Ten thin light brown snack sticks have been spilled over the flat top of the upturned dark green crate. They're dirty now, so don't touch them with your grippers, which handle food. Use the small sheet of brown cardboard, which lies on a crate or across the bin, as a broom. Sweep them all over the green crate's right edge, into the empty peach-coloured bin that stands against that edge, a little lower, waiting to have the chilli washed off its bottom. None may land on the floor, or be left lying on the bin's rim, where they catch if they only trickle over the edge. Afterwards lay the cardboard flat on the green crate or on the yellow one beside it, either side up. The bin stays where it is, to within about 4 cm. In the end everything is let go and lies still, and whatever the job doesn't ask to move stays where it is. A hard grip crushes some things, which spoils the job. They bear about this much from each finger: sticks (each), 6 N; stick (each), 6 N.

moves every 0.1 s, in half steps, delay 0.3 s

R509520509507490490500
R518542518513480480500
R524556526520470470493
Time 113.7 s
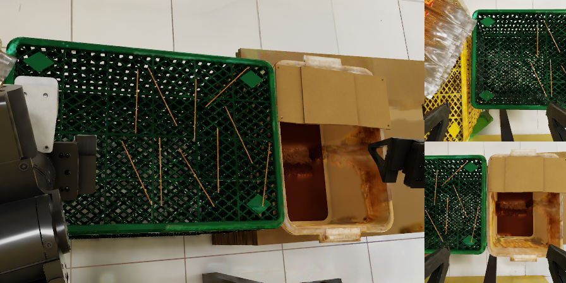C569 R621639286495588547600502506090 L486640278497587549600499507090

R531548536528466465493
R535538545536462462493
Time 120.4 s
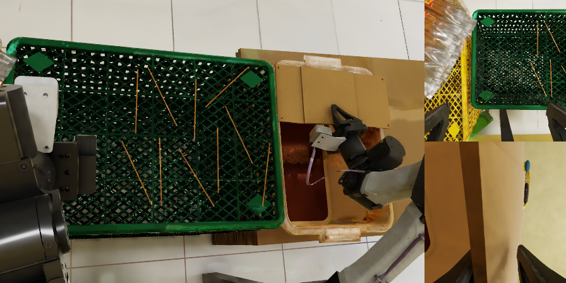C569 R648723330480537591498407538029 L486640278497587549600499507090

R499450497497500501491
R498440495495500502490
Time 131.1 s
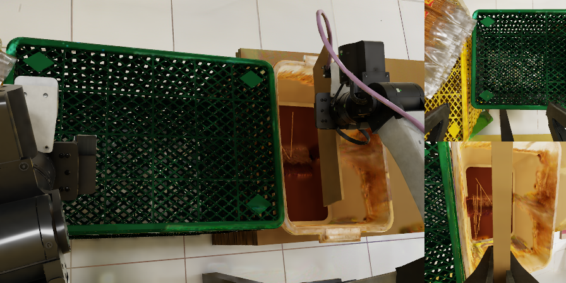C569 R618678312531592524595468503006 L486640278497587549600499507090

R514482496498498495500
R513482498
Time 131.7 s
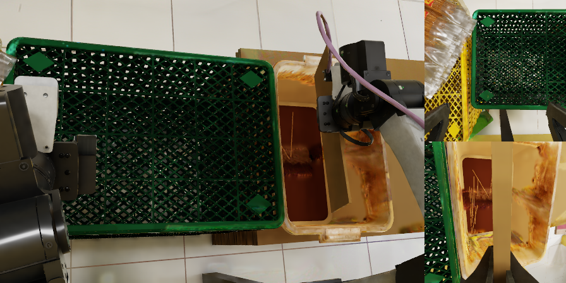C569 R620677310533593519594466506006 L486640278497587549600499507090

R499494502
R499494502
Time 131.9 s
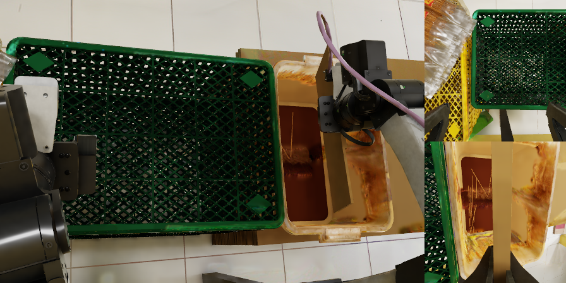C569 R620677310533592519594465506006 L486640278497587549600499507090

R499494502
R500496500
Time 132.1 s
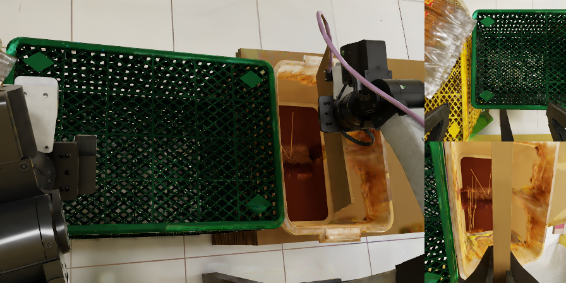C569 R620677310533592520594465506006 L486640278497587549600499507090

R500496500
hold
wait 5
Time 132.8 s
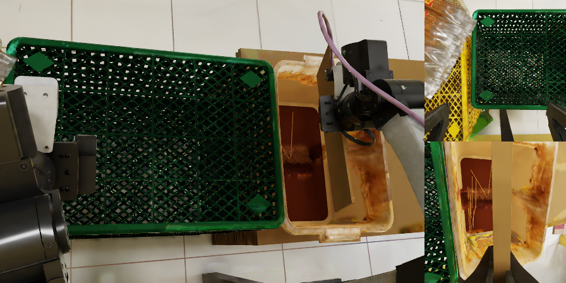C569 R620676310533592520594465506006 L486640278497587549600499507090

hold
R487502500501500516500
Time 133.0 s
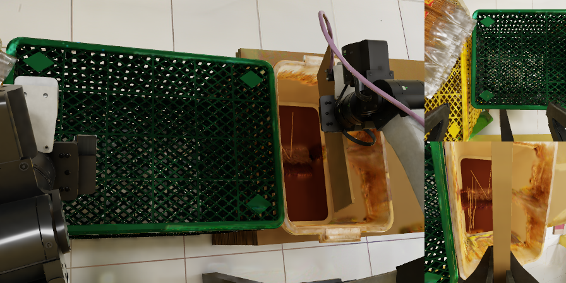C569 R620676310533592520594465506006 L486640278497587549600499507090

R472502501502500530500
R459502501504500543500
R448502504507498551500
R441504505507498556500
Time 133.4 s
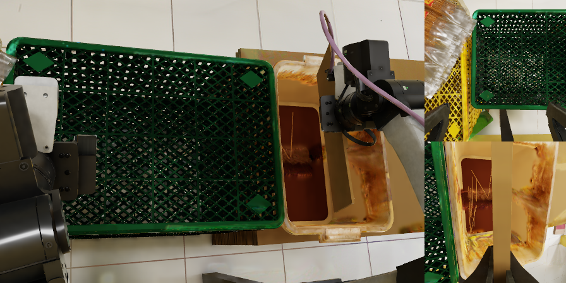C569 R620676310530593520595469505006 L486640278497587549600499507090

R437510508505496559500
R435518507501496559500
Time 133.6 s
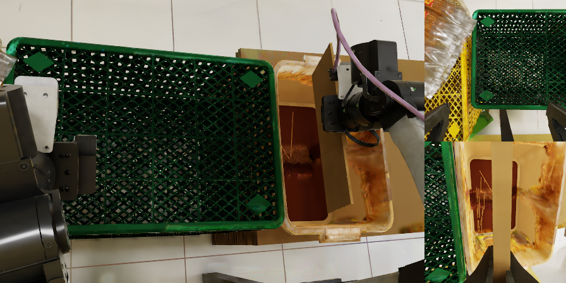C569 R618676309520596521598479504006 L486640278497587549600499507090

R434520506500496561500
R434522506500496561500
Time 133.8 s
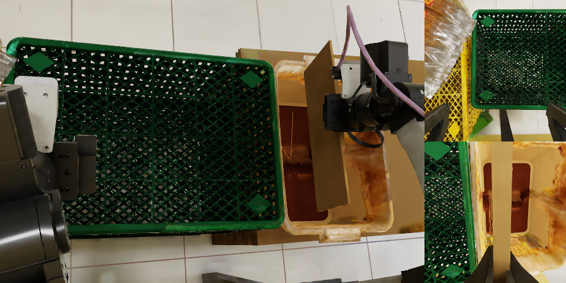C569 R615675310508597523600491503006 L486640278497587549600499507090

R431526507500494561500
R431528507499494563500
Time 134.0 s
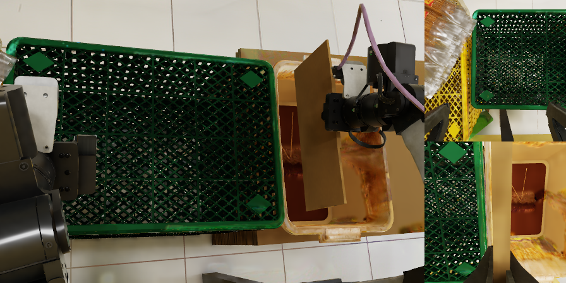C569 R612676310496597523600503503006 L486640278497587549600499507090

R430528508499494563500
R431532511499496563500
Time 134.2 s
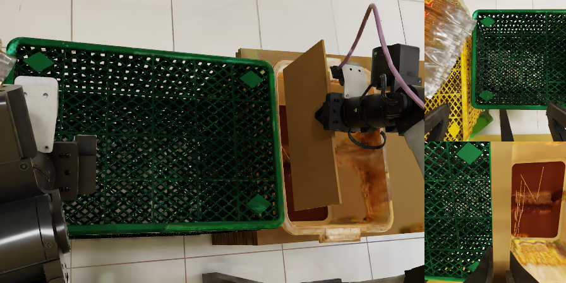C569 R609677310484596522599516503006 L486640278497587549600499507090

R431538511496496563500
R431544511495496565500
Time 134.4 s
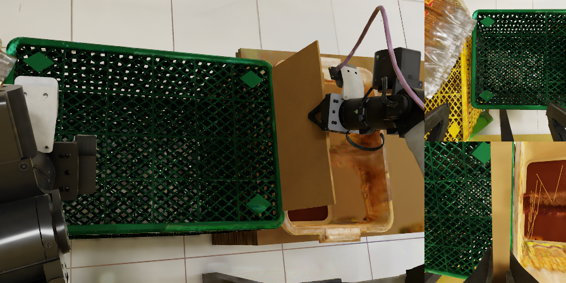C569 R606678310472593523596528504006 L486640278497587549600499507090

R432546509495494565500
R432544509497494566500
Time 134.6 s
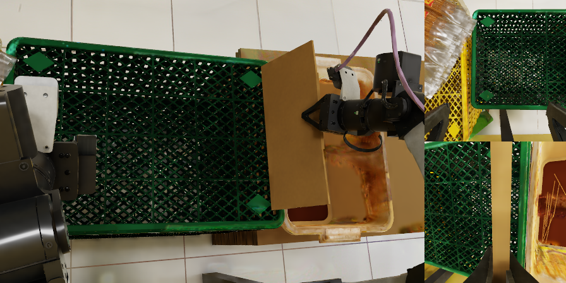C569 R603680310460589523592540504006 L486640278497587549600499507090

R432542509500496565500
R434542510499496567500
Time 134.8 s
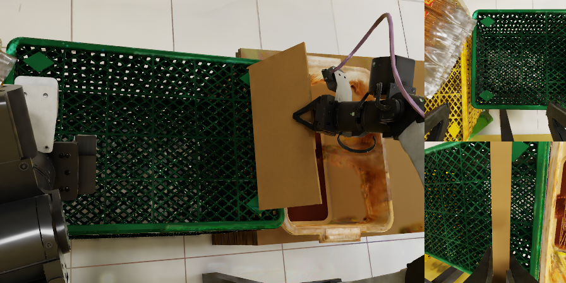C569 R598684310446582521584554504006 L486640278497587549600499507090

R436542509499496567500
R442546512500496565500
